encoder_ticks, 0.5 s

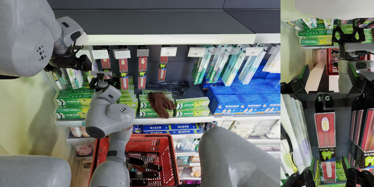R joints -48 -99 102 -136 24 185 83, 517 123 246, 100 -3 -1, -3 -100 -2, 62. L joints -4 -62 -9 -161 -4 125 -8, 345 211 377, 46 0 -89, 1 -100 0, 88. Camera -151 0 733, 73 -5 -68, -5 -100 1
1497,925,3212,496,2320,4148,2987,62,2003,1343,1947,220,2002,3473,1954,88

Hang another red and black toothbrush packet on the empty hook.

1449,915,3203,532,2314,4164,2984,61,2003,1343,1947,220,2002,3473,1954,88
